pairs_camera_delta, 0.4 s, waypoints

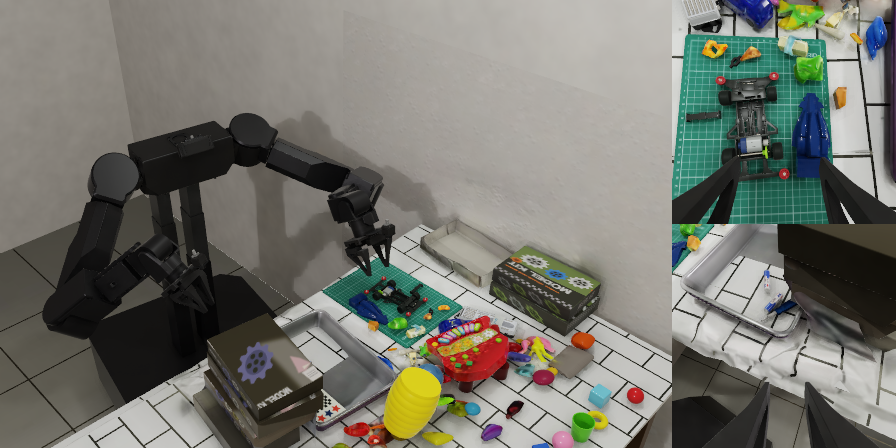R -300 186 1657, 66 74 13, -42 51 -75, 26. L 104 109 1819, 34 93 10, -73 33 -59, 61. Base. Camera 1225, 0 -83 -56

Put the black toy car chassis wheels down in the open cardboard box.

R: position x=+0 y=+0 z=+0 grip=-1 | L: position x=+32 y=+14 z=+24 rotation rx=+9.6 ry=-8.2 rz=+1.3 grip=-1 | base forward=+0 left=+0 turn_left=+0.0
